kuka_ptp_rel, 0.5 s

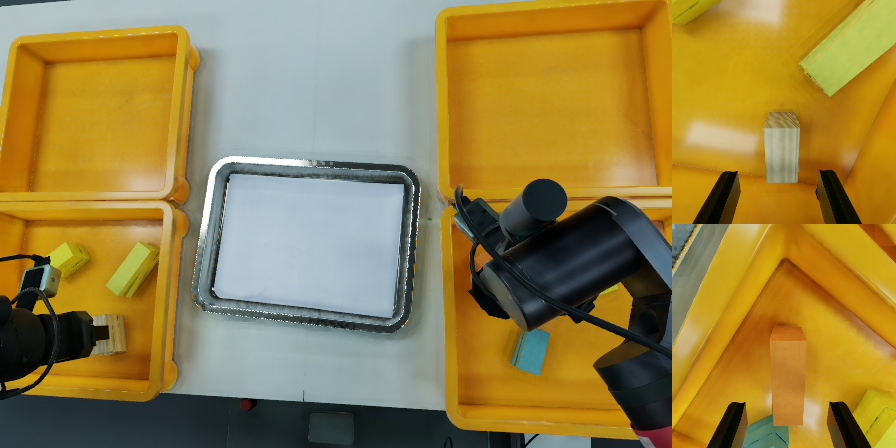R joints -1 -53 7 -124 -43 86 -97, 191 -332 73, 0 0 -100, 61 -79 0, 54. L joints 20 46 -8 -142 27 84 45, 90 291 77, 0 0 -100, 21 -98 0, 54. Camera 154 -198 720, 17 16 -97, 3 -99 -15

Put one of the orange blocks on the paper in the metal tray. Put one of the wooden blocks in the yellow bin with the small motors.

R: PTP_REL {A1 -0.69, A2 1.70, A3 2.11, A4 4.61, A5 1.76, A6 -3.46, A7 -2.08}
R: GRIP(43.7)
L: PTP_REL {A1 -1.29, A2 -1.68, A3 -2.70, A4 4.82, A5 -2.47, A6 -3.11, A7 1.08}
L: GRIP(44.1)
